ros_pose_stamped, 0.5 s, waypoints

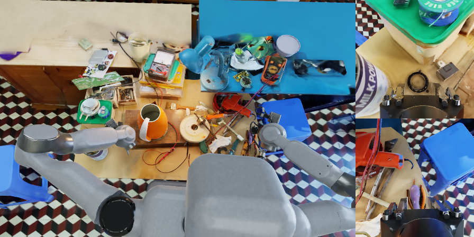R 435 -324 118, 36 -9 -93, -26 -97 0, 40. L 383 416 14, 26 40 -88, 74 -67 -9, 52. Camera 16 59 1258, 37 1 -93, 8 -100 2
right_pose: {position: {x: 0.4351, y: -0.3243, z: 0.1180}, orientation: {x: 0.973, y: -0.129, z: 0.189, w: 0.023}}
right_gripper: {position: 0.0395}
left_pose: {position: {x: 0.3833, y: 0.4157, z: 0.0142}, orientation: {x: -0.890, y: -0.385, z: -0.203, w: 0.138}}
left_gripper: {position: 0.0522}

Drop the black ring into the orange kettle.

right_pose: {position: {x: 0.4353, y: -0.3242, z: 0.1182}, orientation: {x: 0.973, y: -0.129, z: 0.189, w: 0.023}}
right_gripper: {position: 0.0403}
left_pose: {position: {x: 0.3766, y: 0.4049, z: 0.0365}, orientation: {x: -0.889, y: -0.386, z: -0.205, w: 0.139}}
left_gripper: {position: 0.0257}
